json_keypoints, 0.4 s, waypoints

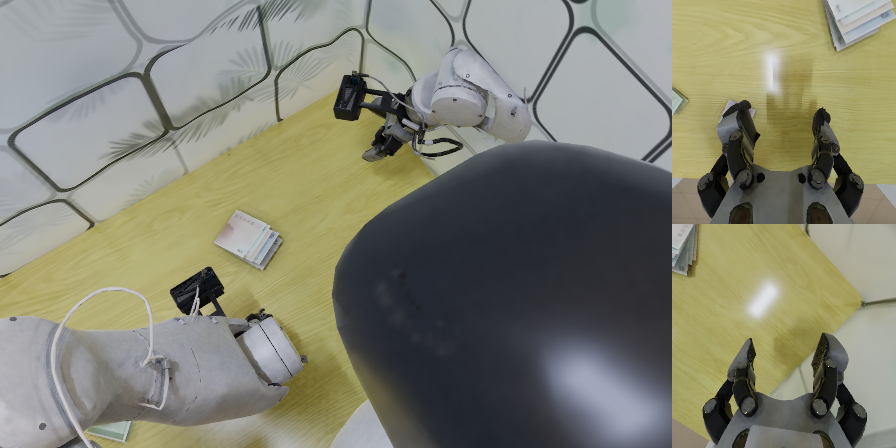R 509 -250 97, 38 34 -86, 67 -74 0, 83. L 342 121 83, 40 1 -92, 3 -100 0, 77. Camera 114 87 1049, 29 -19 -94, -55 -84 0
{"right": {"points": [463.5, -290.0, 200.1, 474.5, -211.4, 96.4, 543.4, -287.9, 96.8]}, "left": {"points": [294.2, 119.3, 192.8, 343.8, 72.3, 82.8, 340.9, 169.6, 83.0]}}

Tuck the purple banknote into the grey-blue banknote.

{"right": {"points": [463.4, -290.0, 200.0, 474.1, -211.2, 96.3, 543.4, -288.2, 96.7]}, "left": {"points": [219.8, 256.8, 176.7, 243.5, 195.1, 65.5, 280.1, 284.3, 65.6]}}
